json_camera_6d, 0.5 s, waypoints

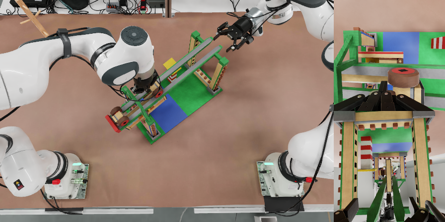R 261 -323 978, -76 65 2, 62 73 -29, 87. L -88 -91 861, 2 30 95, 78 -60 18, 0. Camera 1036, -1 -35 -94
{"right": {"position": [0.261, -0.323, 0.978], "rotation": [0.207, 0.207, 0.956, 0.618, 0.730, -0.292], "gripper": 0.087}, "left": {"position": [-0.088, -0.091, 0.861], "rotation": [-0.630, -0.738, 0.243, 0.777, -0.604, 0.178], "gripper": 0.000}}

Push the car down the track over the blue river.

{"right": {"position": [0.261, -0.323, 0.978], "rotation": [0.207, 0.207, 0.956, 0.618, 0.730, -0.292], "gripper": 0.087}, "left": {"position": [-0.091, -0.089, 0.830], "rotation": [-0.616, -0.735, 0.283, 0.787, -0.593, 0.173], "gripper": 0.000}}
